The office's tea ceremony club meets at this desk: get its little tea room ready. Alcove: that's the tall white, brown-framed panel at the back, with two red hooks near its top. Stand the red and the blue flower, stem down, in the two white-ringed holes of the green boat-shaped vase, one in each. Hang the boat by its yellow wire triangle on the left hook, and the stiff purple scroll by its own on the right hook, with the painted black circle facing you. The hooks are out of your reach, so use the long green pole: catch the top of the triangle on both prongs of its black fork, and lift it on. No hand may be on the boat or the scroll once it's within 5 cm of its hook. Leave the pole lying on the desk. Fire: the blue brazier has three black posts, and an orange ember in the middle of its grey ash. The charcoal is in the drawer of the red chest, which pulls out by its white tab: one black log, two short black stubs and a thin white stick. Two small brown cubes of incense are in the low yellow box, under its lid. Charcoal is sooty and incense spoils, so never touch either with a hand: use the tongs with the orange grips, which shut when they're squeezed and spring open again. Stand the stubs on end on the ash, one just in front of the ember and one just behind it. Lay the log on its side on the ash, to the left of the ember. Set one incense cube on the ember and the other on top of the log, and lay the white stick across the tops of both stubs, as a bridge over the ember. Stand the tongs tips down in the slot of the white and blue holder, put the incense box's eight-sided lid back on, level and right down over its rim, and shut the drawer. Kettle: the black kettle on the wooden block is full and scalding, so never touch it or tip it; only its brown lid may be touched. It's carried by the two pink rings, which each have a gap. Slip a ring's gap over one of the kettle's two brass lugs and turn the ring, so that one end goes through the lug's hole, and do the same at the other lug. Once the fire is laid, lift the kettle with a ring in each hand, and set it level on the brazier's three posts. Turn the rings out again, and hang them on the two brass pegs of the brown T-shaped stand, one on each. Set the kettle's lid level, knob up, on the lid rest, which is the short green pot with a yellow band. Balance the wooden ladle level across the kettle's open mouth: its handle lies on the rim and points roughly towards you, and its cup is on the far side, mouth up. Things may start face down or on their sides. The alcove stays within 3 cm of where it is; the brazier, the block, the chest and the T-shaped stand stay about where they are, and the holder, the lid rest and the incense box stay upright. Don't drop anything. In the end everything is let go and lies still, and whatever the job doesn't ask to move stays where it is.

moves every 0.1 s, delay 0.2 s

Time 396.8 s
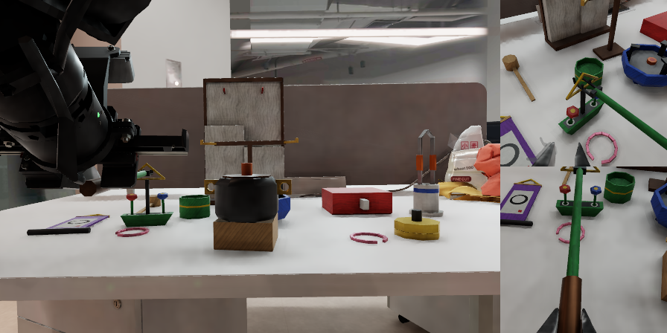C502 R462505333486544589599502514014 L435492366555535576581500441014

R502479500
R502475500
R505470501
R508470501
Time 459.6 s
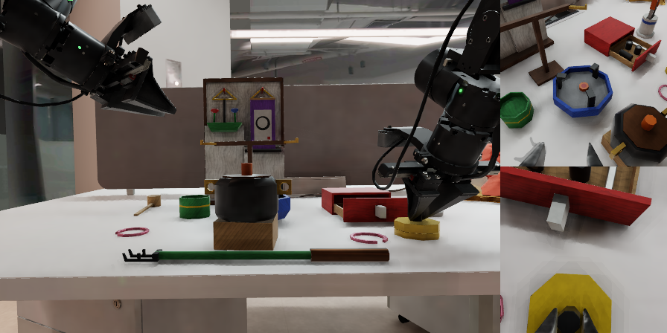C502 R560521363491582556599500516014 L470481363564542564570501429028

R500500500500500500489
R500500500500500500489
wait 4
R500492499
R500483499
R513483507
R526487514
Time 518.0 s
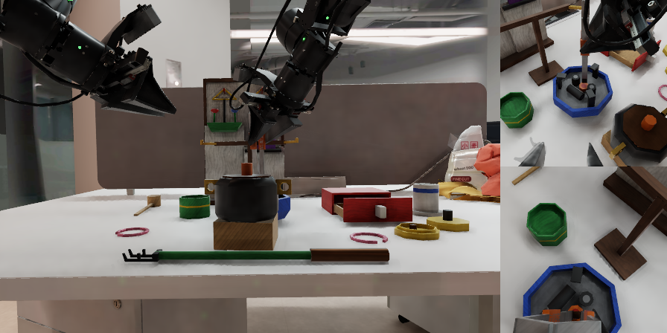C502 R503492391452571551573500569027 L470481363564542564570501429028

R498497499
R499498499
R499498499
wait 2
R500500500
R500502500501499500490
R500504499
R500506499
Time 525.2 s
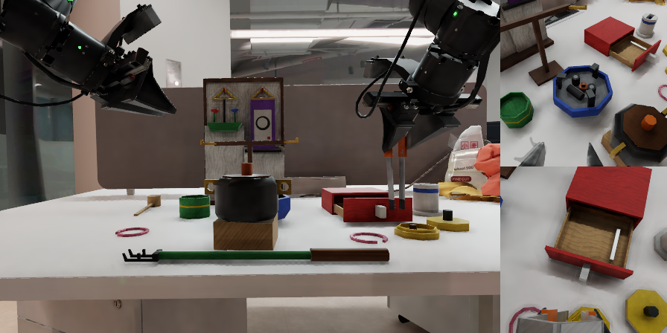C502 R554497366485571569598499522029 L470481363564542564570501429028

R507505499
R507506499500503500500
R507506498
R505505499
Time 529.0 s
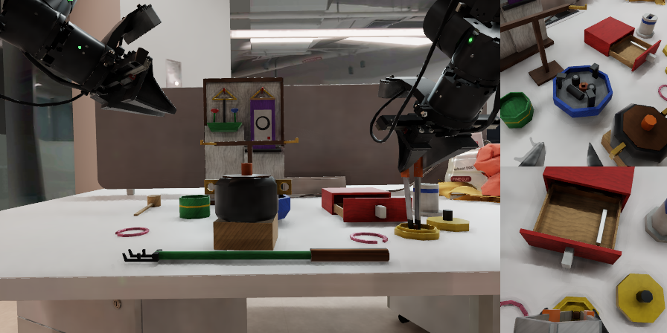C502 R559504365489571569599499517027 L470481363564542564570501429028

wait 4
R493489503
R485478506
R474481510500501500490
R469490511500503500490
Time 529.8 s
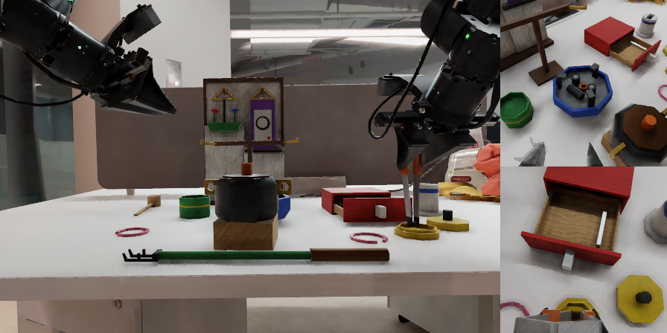C502 R557501366489571569599499517027 L470481363564542564570501429028

R469497510499503500490
R469495511499503501490
R469493513
R469494513500503500490
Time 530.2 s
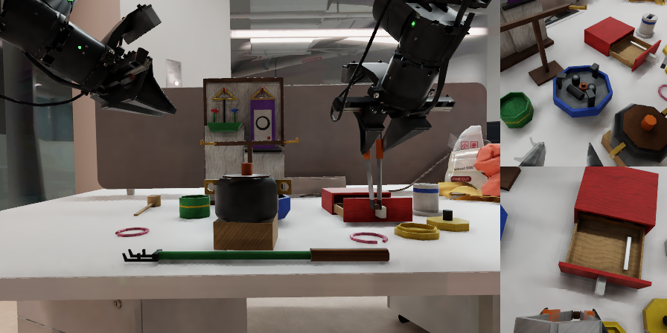C502 R545497371490571570599499515027 L470481363564542564570501429028

R470495512500503500490
R469495512
R470494512500503500490
R470494512499503499490
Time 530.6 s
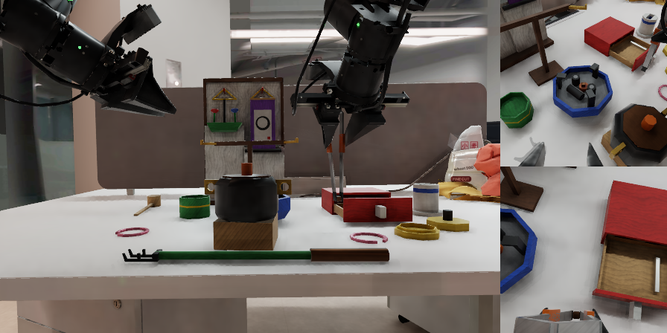C502 R532494377491571570599500513027 L470481363564542564570501429028

R470494512499503499490
R474495510
R474496510
R471495512500503499490
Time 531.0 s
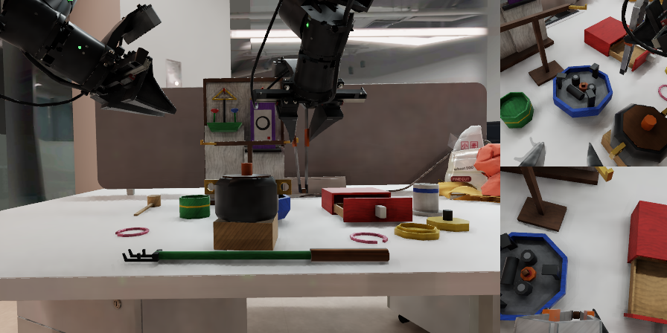C502 R520492382492571570599500512027 L470481363564542564570501429028

R479496508
R481497506
R482496508500502500490
R486497507
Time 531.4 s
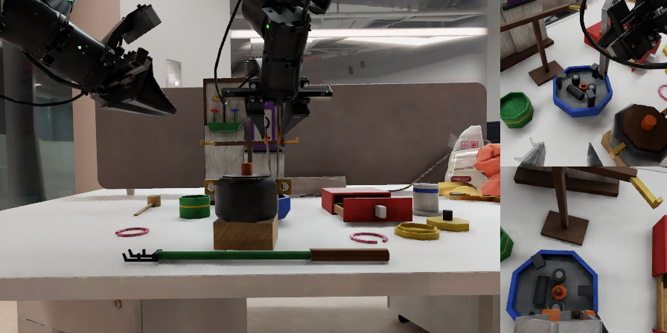C502 R509490386493571570599499510027 L470481363564542564570501429028

R486498504
R488497504499502499490
R490497504
R492498502
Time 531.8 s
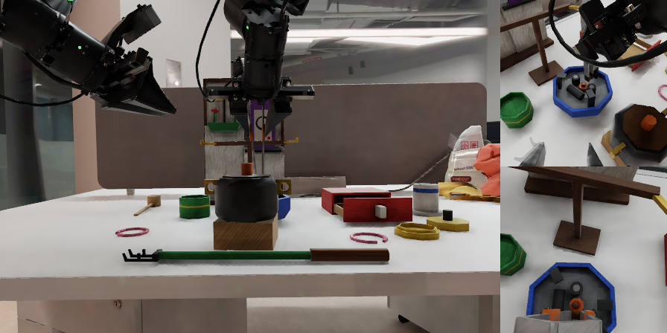C502 R503489389494571571600500509027 L470481363564542564570501429028

R494501502
R495503502
R495503502
R495503502
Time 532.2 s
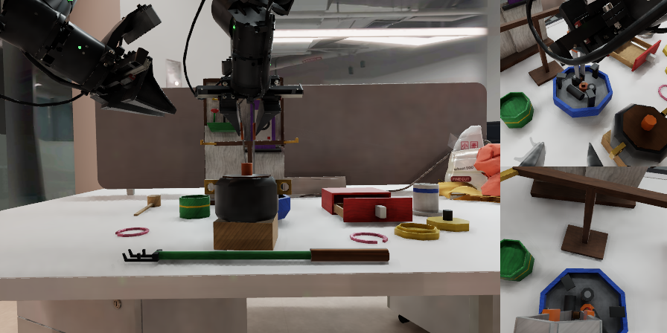C502 R499488391494571570600500508027 L470481363564542564570501429028

R495502502
R497501501
hold
hold
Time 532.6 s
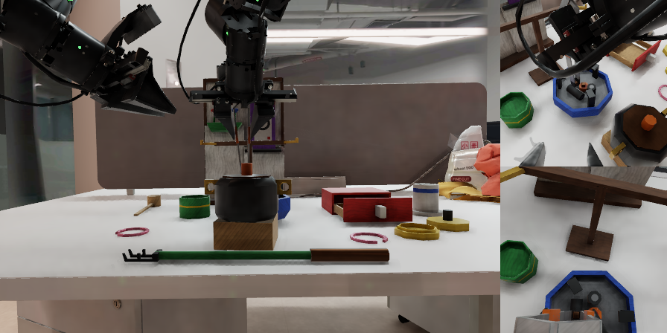C502 R497490392494571570600500508027 L470481363564542564570501429028

hold
hold
hold
hold
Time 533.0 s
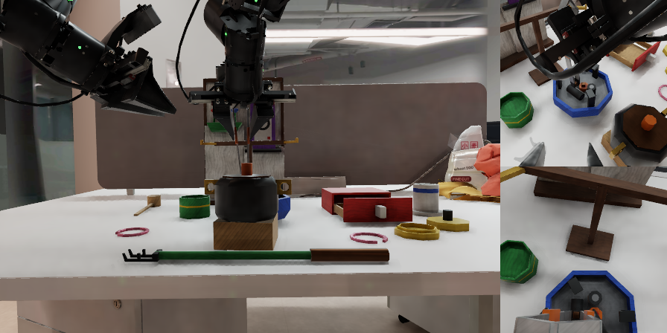C502 R497490392495571570600499508027 L470481363564542564570501429028

hold
R500501501
R499503501
R499504501501499500490
R499504501
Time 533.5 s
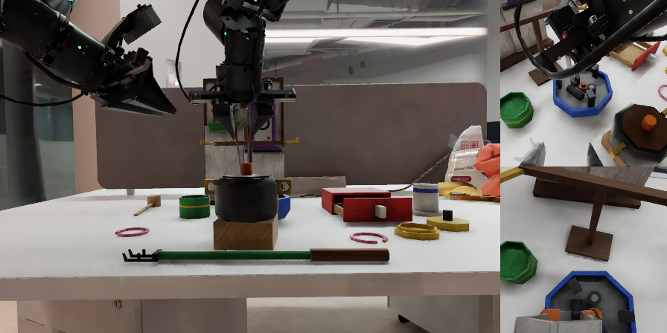C502 R497490392495571570600499508027 L470481363564542564570501429028

R499503500501498500490
R499500501
R499501501
R499500501
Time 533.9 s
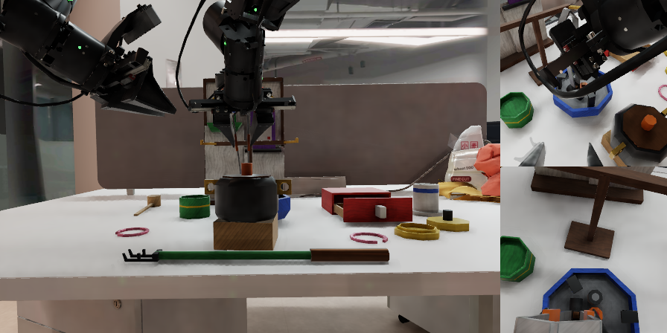C502 R497493392496572570600498508027 L470481363564542564570501429028

hold
hold
hold
hold
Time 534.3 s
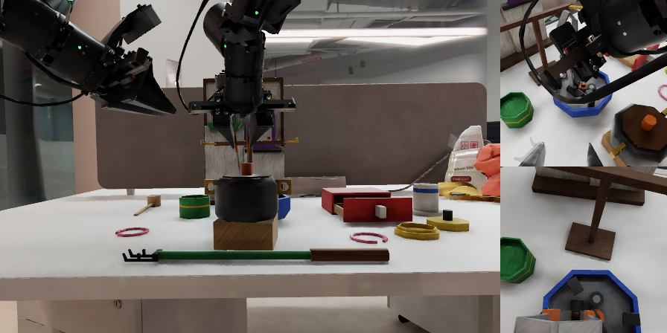C502 R496494392495571571600499508027 L470481363564542564570501429028

R500500500500499500509
hold
hold
hold
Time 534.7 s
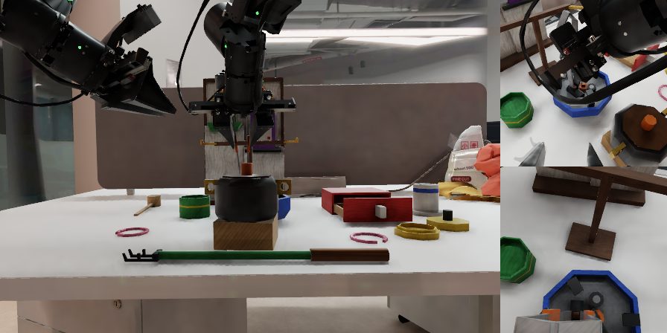C502 R497494392495571570600498509028 L470481363564542564570501429028

hold
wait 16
R500500500500500500514
hold
R500500500500500500492
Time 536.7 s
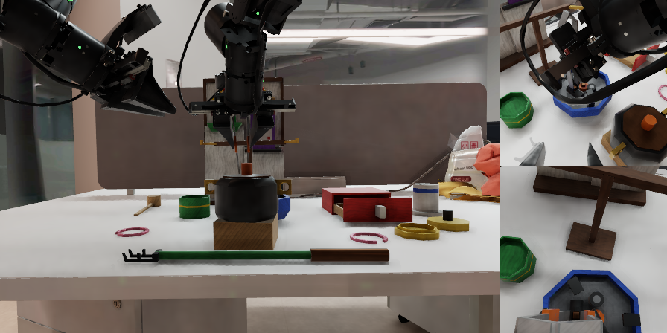C502 R496494392494571570600499509031 L470481363564542564570501429028

R500500500499500500487
R500500500500500500492
hold
hold
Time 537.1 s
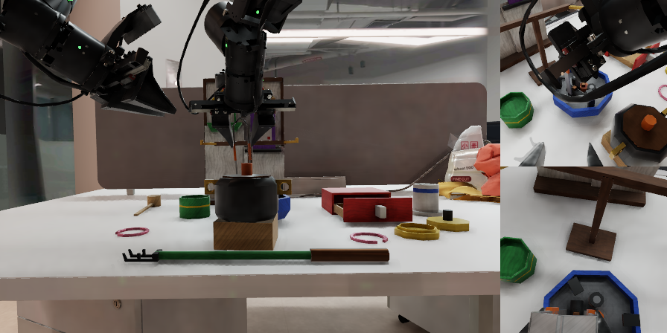C502 R496493392494571571600499509031 L470481363564542564570501429028

hold
R500500500500500500506
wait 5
R500490500
R500480500
R515477500499501500500
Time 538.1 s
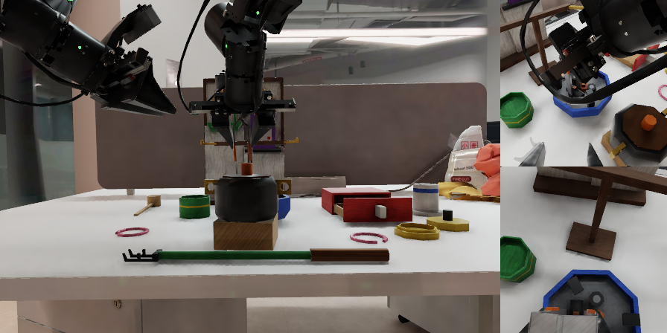C502 R496493392494571570600499509031 L470481363564542564570501429028

R531484500498502499500
R541493501498502498500
R543495503
R535499503500501500500
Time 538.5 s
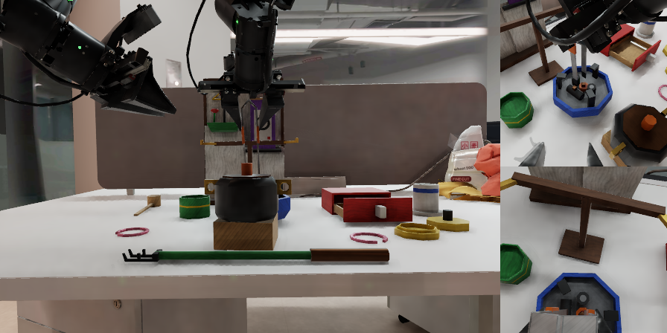C502 R503485392495571570600499508031 L470481363564542564570501429028

R535503503
R535505503500501500500
R534506502
R536508503500501500500
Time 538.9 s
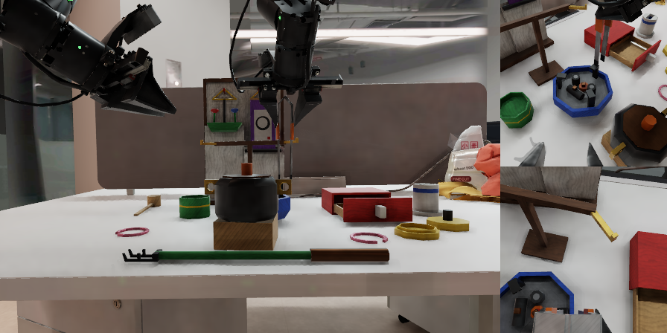C502 R518484393497571571600499506031 L470481363564542564570501429028

R535507503500501501500
R532505504
R531507503501501500500
R532510503
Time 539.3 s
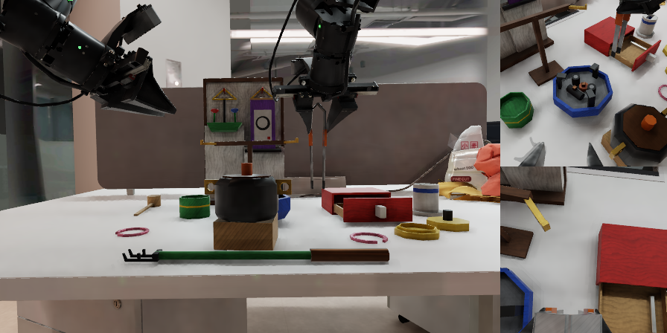C502 R533488393499571570600498503031 L470481363564542564570501429028

R532510503
R531511504500500501500
R528511503501501501500
R524511502
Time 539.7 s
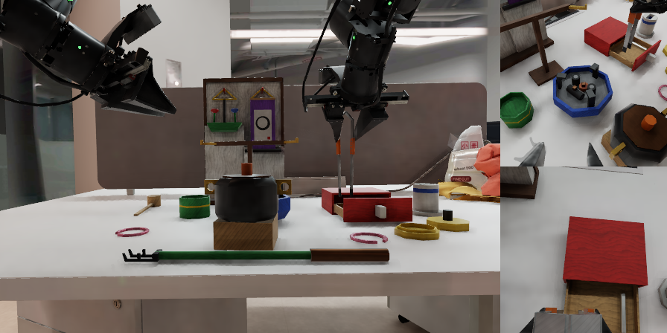C502 R546492394501571570600498501031 L470481363564542564570501429028

R517508502
R513506503
R510506502500500500500
R509506501
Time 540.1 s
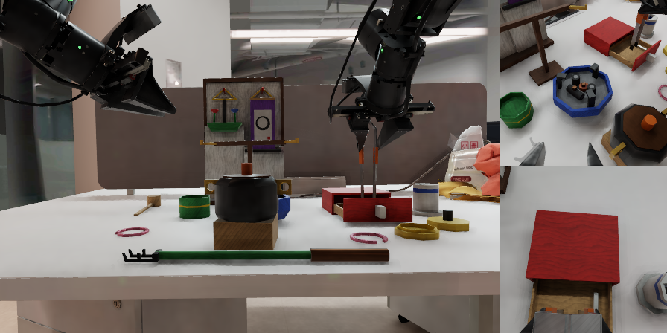C502 R555496394502571570600498499031 L470481363564542564570501429028

R508506501
R506507500
R506506501
R505507501
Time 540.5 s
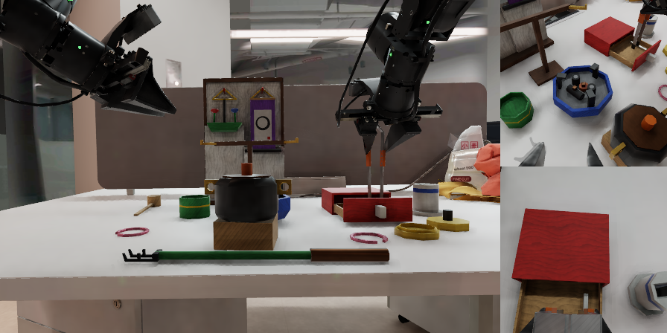C502 R559497395502571570600498499031 L470481363564542564570501429028

R506507501
R505507500
R503506499
R500505499
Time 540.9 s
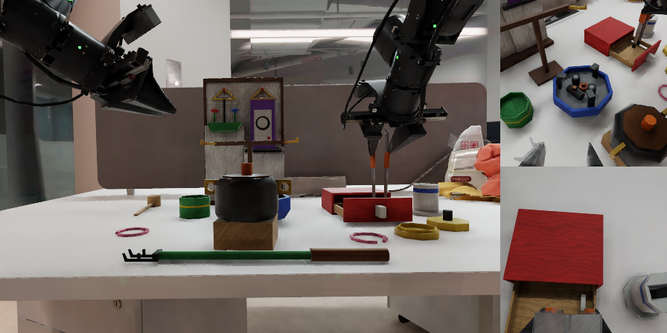C502 R561498395502570571600498499031 L470481363564542564570501429028

R499505500
R499504500
R499504500
R499504500
R500503500
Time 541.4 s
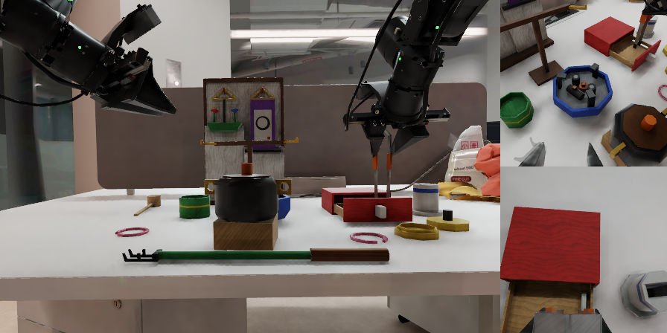C502 R561499395502571571600498499031 L470481363564542564570501429028

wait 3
R502500500
R504501499500500499500
R506500499
R507500498500500498500
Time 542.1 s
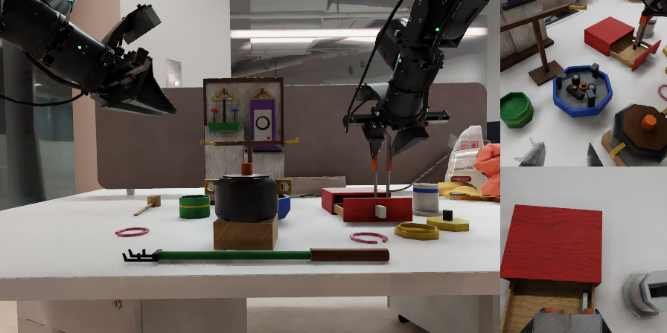C502 R561499395501571571600499500031 L470481363564542564570501429028

R508501497500500497500
R507501497500500497500
R507501497
R506501498
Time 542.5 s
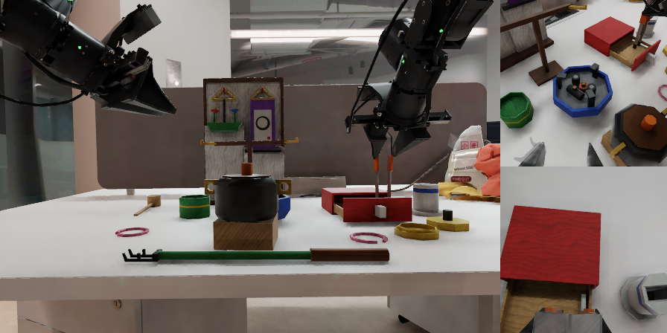C502 R562499395501570572600498501031 L470481363564542564570501429028

R506501498
R505501497
R505501497
R505501498
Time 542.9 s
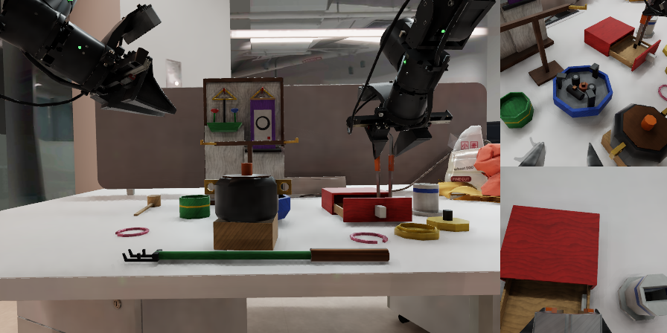C502 R562499395501570572600497502030 L470481363564542564570501429028

R504501498
R504501498
R504501499
R503501499
R502501499
hold
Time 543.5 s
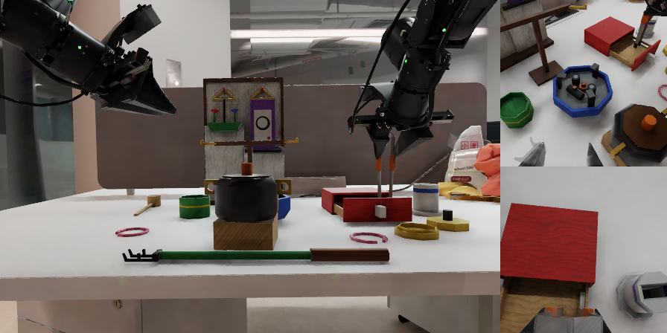C502 R563499395501570571600497501030 L470481363564542564570501429028

R501500500500501499504
hold
R500500500500500500490
R499500500500500500488
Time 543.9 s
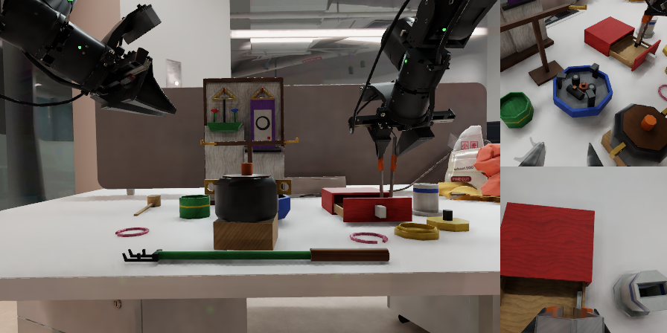C502 R564499395503570571600496500029 L470481363564542564570501429028

R498500500500499501490
R498500500500499501491
R498500500500499501491
R498500500
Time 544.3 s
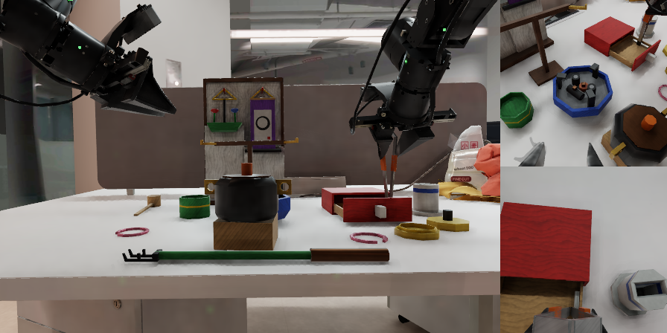C502 R564499395503570571600495500026 L470481363564542564570501429028

R498500500
R498500500
R498500500
hold
R498500500
hold
hold
hold
R499500500500500500509
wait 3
R500500500500500500509
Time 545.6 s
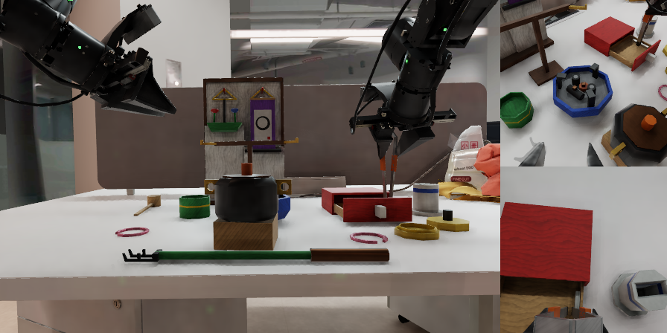C502 R564499395503570571600496500027 L470481363564542564570501429028

hold
hold
hold
hold
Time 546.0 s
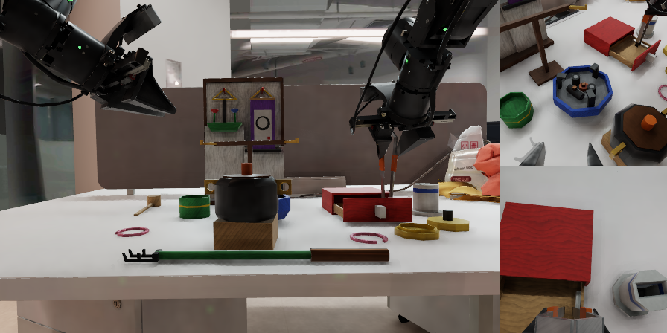C502 R564499395503570571600496501028 L470481363564542564570501429028

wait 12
R500500500500500500514
hold
R501500501500500500493
R499497503501499501487
R498497502501499501492
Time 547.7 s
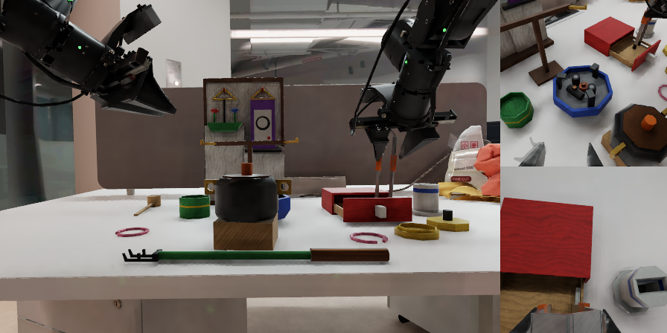C502 R564500394503571570600495500038 L470481363564542564570501429028

R498498502
R498498502
R498498502
R499498502501500500506
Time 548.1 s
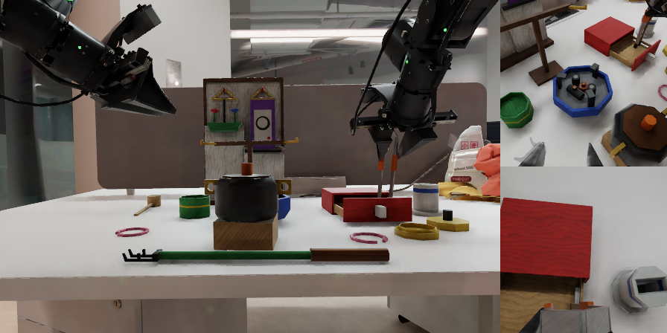C502 R564500394503571570600496500032 L470481363564542564570501429028

hold
hold
hold
hold
